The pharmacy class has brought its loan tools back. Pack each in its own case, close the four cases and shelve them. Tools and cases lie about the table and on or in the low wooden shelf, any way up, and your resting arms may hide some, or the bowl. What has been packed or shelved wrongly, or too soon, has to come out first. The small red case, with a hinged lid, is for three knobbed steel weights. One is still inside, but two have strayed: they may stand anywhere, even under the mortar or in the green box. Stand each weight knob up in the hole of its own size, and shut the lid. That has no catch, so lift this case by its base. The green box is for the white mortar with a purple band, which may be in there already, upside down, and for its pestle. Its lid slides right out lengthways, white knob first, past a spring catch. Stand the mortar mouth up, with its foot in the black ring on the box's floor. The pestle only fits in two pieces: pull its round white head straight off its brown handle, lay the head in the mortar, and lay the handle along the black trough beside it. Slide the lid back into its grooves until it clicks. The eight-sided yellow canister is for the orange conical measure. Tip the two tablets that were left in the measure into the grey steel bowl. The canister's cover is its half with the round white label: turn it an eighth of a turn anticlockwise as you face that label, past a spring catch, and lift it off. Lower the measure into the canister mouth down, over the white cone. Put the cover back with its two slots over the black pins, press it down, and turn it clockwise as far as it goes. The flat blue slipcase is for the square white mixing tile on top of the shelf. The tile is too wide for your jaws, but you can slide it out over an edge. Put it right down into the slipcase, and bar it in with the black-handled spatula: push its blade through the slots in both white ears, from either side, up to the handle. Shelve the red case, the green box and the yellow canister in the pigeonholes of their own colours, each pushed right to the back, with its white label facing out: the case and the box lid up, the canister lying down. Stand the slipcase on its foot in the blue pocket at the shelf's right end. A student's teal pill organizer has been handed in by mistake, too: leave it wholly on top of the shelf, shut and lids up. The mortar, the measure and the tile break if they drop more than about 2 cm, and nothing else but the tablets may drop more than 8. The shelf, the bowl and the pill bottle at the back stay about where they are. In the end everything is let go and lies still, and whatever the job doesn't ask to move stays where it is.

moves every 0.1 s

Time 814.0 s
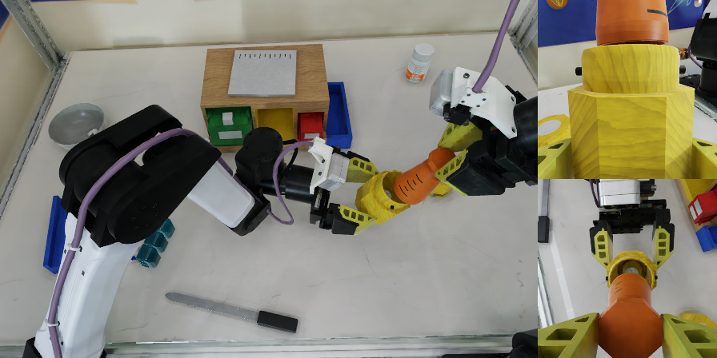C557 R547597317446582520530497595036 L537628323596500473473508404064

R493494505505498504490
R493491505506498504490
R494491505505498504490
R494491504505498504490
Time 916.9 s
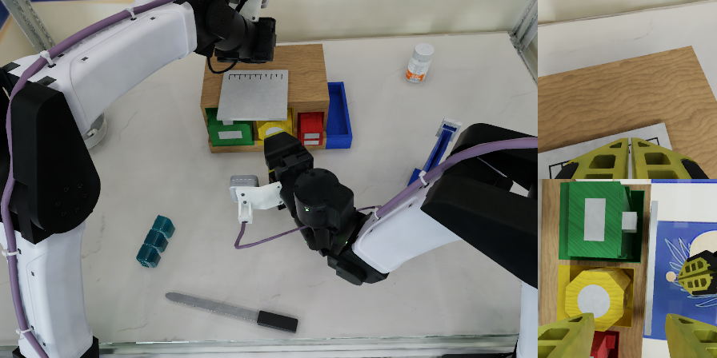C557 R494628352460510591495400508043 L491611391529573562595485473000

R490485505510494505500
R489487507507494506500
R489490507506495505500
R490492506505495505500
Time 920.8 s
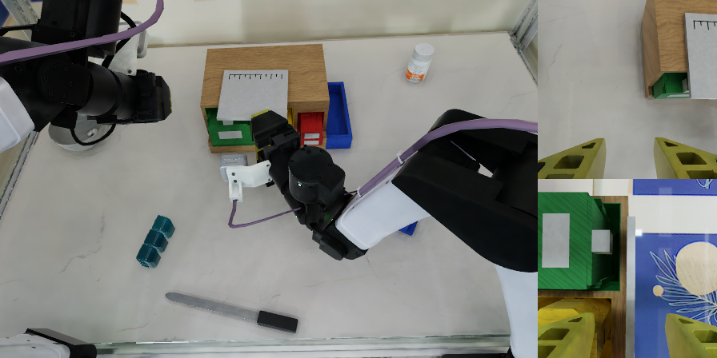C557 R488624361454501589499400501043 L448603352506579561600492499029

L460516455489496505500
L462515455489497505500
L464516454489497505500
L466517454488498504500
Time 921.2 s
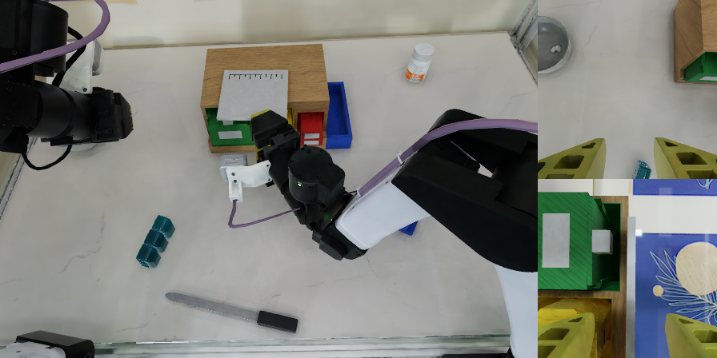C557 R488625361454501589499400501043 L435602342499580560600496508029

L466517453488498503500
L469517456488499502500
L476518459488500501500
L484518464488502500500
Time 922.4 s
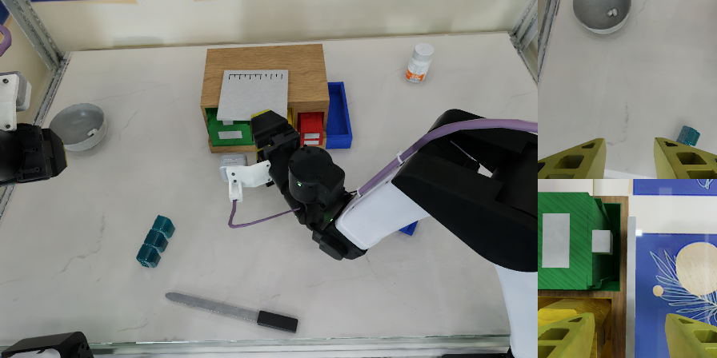C557 R488625361454501589499400501043 L417601326489584553598501518029

L501514483493502497500
L500515483493502497500
L503515485493502497500
L505516487493503497500
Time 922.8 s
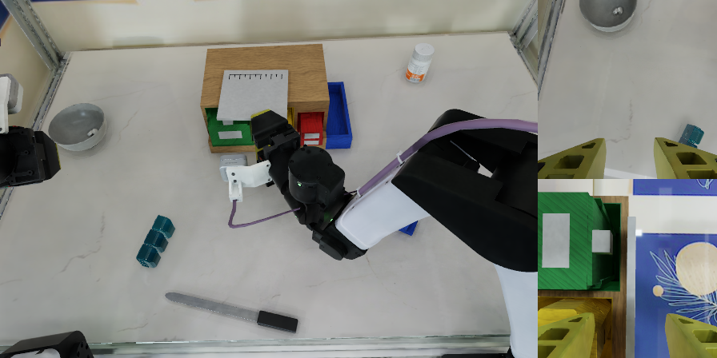C557 R488625361454501589499400501043 L415601325488584553598502519029

L506516488493504497500
L506516488494504497500
L506516488494503497500
L506516489494503496500
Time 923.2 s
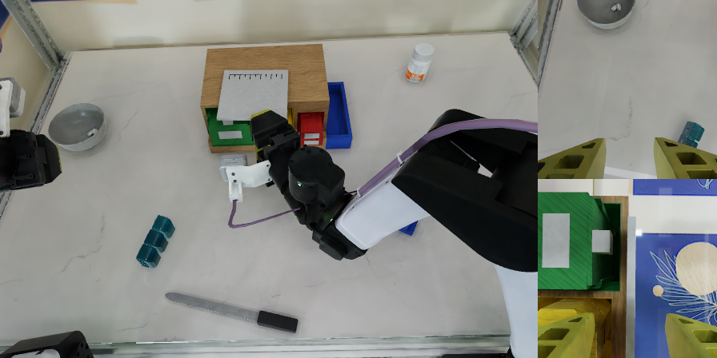C557 R488625361454501589499400501043 L416602324489585552598501518029

L505513491494503497500
L504508494496502498500
L503505497498501499500
L501503499
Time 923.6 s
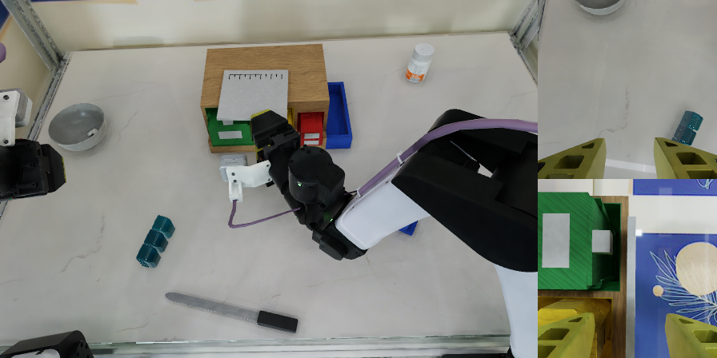C557 R488625361454501589499400501043 L417605322492587549599500517029

hold
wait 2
R498500503
R496500507
R495500509
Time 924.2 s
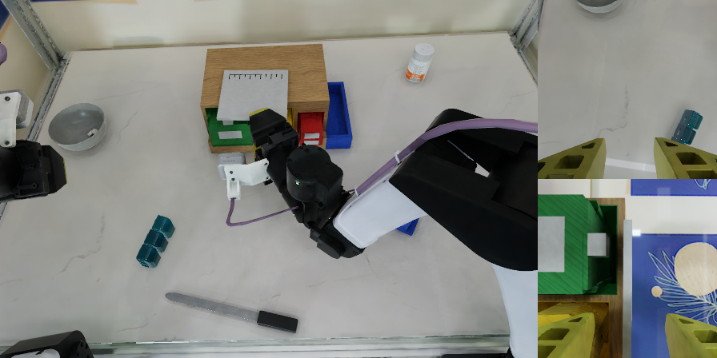C557 R487624362454500589500400500043 L417605322492587549599500516029

R495501511
R498503508
R499506509
R498509508497499497500
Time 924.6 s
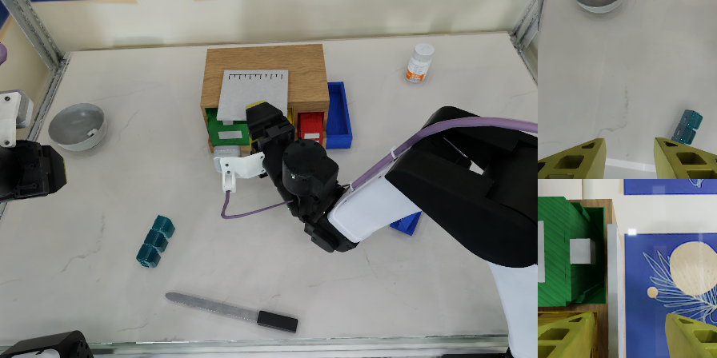C557 R486622364455497589503400498043 L417605322492587549599500516029

R497510508497499497500
R497510509497499497500
R497511509497499496500
R497512508496499496500
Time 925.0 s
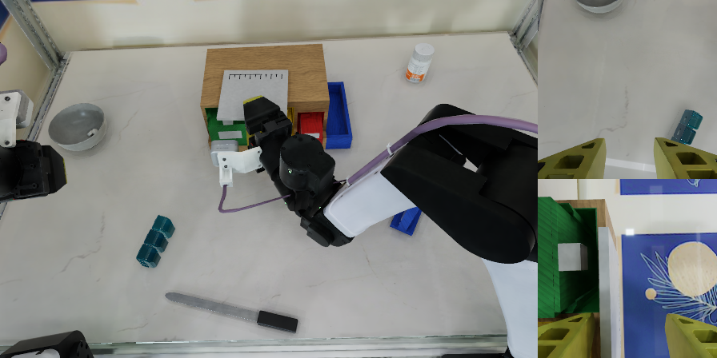C557 R485621367455496589504400497043 L417605322492587549599500516029

R498512506496499496500
R499513503496499496500
R500514502496499496500
R500514502496499495500
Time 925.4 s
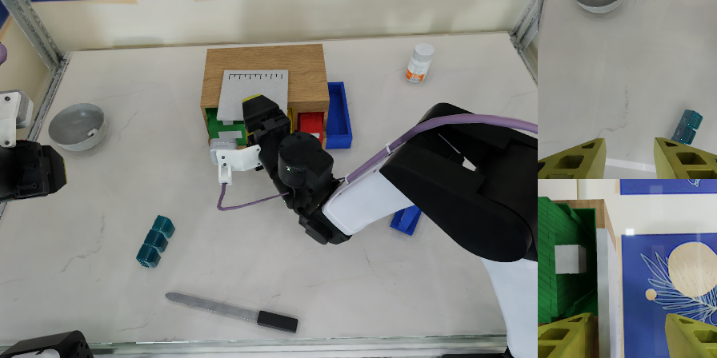C557 R485621367455496589504400497043 L417605322492587549599500516029

R500513502496499496500
R501511502497499496500
R501507501498499498500
R500504500
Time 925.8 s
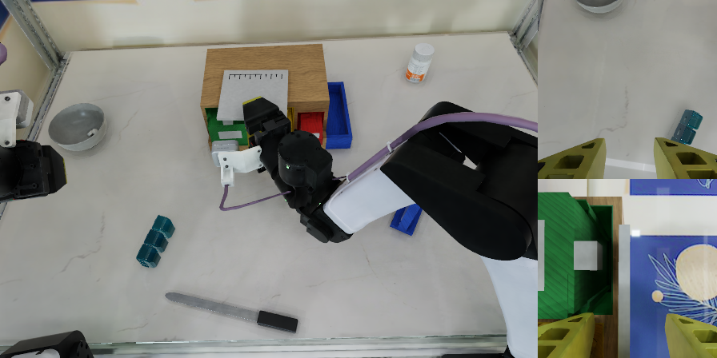C557 R485624368454500589500400500043 L417605322492587549599500516029

R500502499
hold
hold
hold
R500501500500500500473
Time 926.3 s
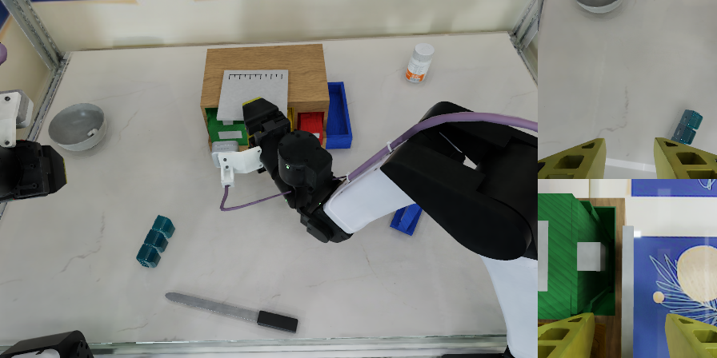C557 R485624368454500589500400500043 L417605322492587549599500516029

R500501500500500500473
R500501500500500500486
hold
hold
hold
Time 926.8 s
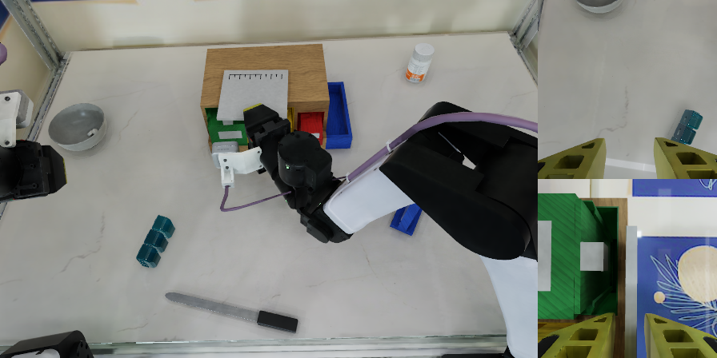C557 R485625368454501589500400501017 L417605322492587549599500516029

R501500500500500500484
R500499500500500500484
R501500500500500500495
R501500500500500500495
R500500500500500500495
R501500493498501498495
R501500487496501495495
R502493478496502495495
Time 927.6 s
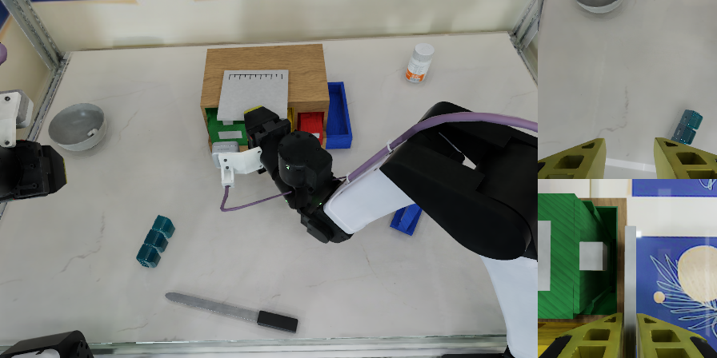C557 R485624367454501589499400501006 L417605322492587549599500516029

R504486470496502495495
R502477467498501497495
R501468468500501500495
R502459472502502503495
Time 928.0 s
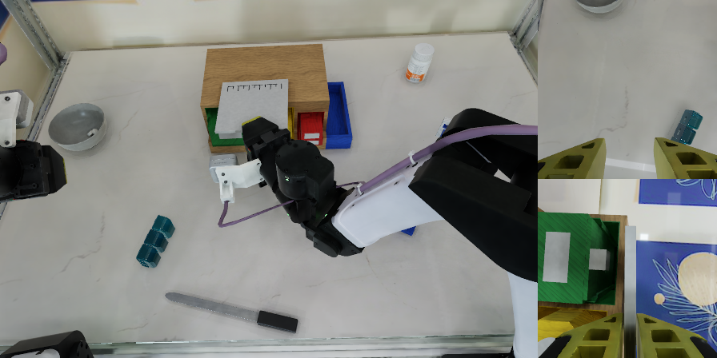C557 R485622358453507588494400505006 L417605322492587549599500516029

R503451473504502505495
R504449474505502507495
R504451475504502507495
R505463483503503505495
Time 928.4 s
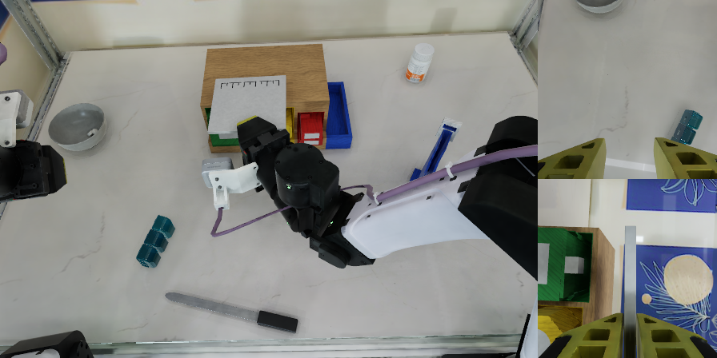C557 R484614352452505588496400503006 L417605322492587549599500516029

R506473490503503504495
R506479494502503504495
R506481495502503504495
R506480495503503504495
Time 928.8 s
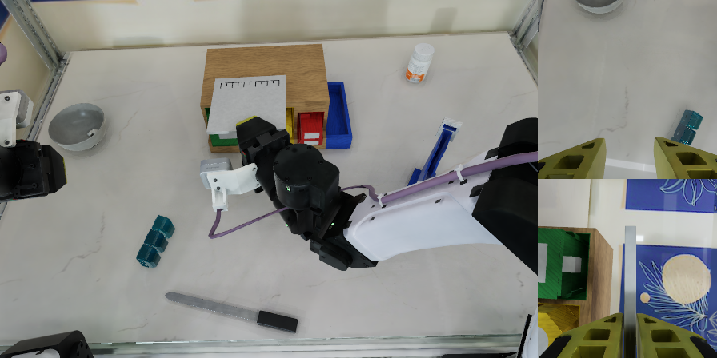C557 R484613351453505588495400503006 L417605322492587549599500516029

R505478495503502505495
R504479496503502505495
R502482497503501504495
R501490498502501503495
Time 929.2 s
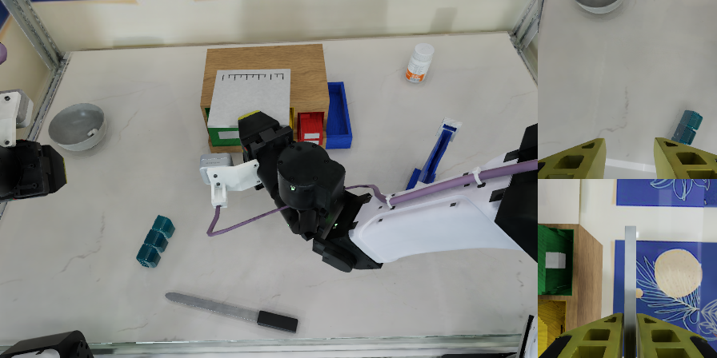C557 R485608350454502589498400501006 L417605322492587549599500516029

R500496499
R499498500
R499498500
R499498500
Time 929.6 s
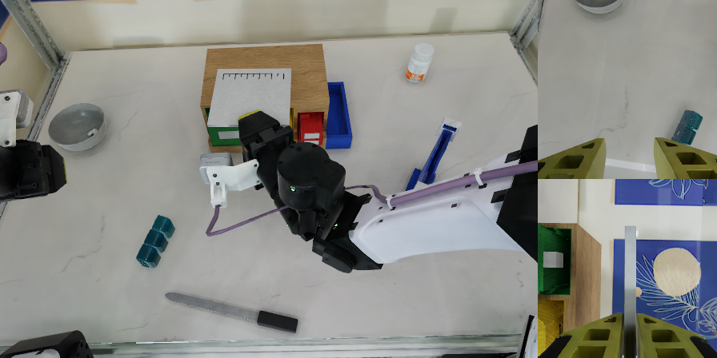C557 R485608350455502589499400501006 L417605322492587549599500516029

hold
hold
hold
hold
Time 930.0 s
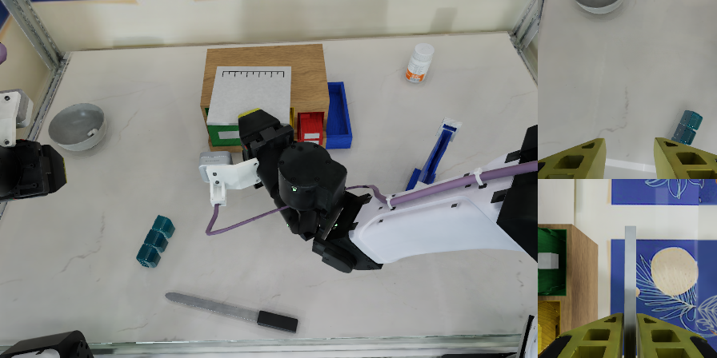C557 R485607350455500589500400500006 L417605322492587549599500516029

R499502500
R499503500
R499503500
R499502500
R499502500
R499503500
R499503500
R500502500
R500492502494501505495
R501482502488502512495
R506476501482505514495
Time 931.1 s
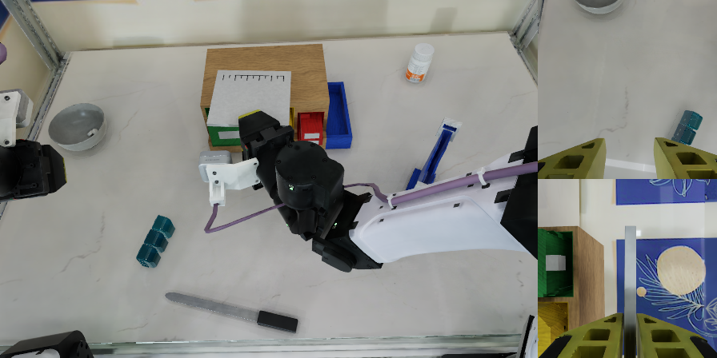C557 R485607350455504589504400506006 L417605322492587549599500516029

R512466500479507516495
R518465498478509515495
R523475497476510513495
R527485497475510511495
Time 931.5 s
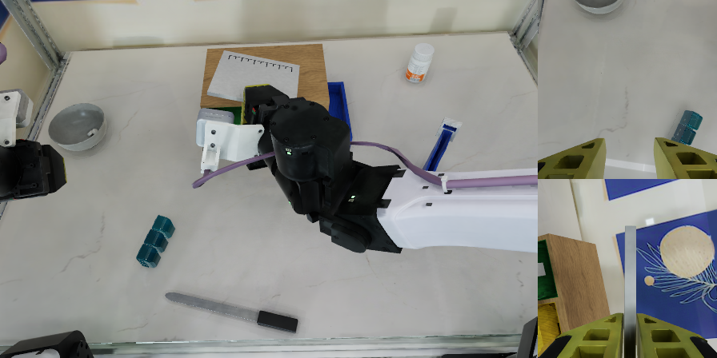C557 R488595349459512591522405523006 L417605322492587549599500516029

R529491497475511510495
R534490497476512511495
R537486497477514513495
R542484497478516513495
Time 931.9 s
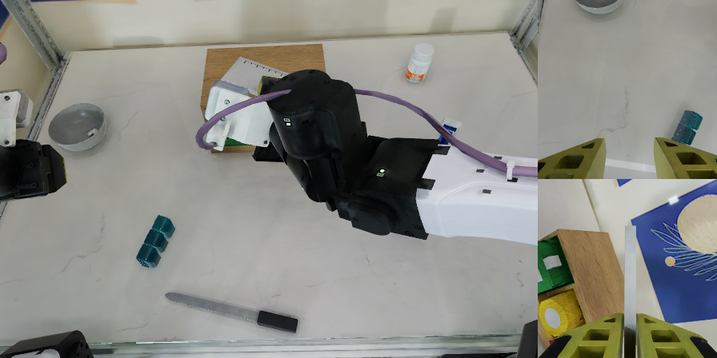C557 R494591347464527589536415540006 L417605322492587549599500516029

R546484499478517514495
R550486498479518513495
R551489497479519513495
R551491494480519513495
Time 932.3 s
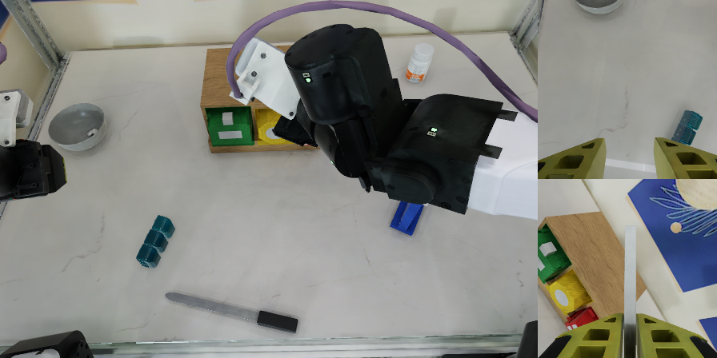C557 R503586347471536589552428546006 L417605322492587549599500516029

R551491493481519513495
R552493492481519512495
R552492492482520513495
R552493490482520513495
